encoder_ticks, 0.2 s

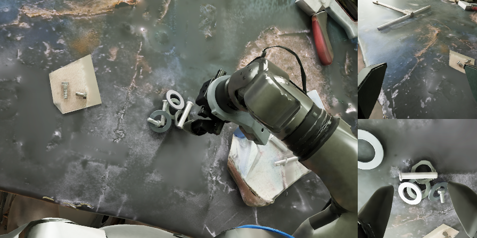R joints -132 -34 104 6 -97 -69 -46, 241 -25 47, -12 1 -99, -97 21 12, 57. L joints 26 54 82 -6 -40 43 -85, 162 341 136, 83 -48 -28, -49 -87 4, 82. Camera 72 245 705, 21 -34 -92, 27 -88 39
542,1666,3235,2120,947,1268,1523,57,2345,2658,2983,1976,1588,2537,1078,82

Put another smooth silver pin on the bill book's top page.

545,1666,3233,2120,948,1270,1525,58,2345,2658,2983,1976,1588,2537,1078,82
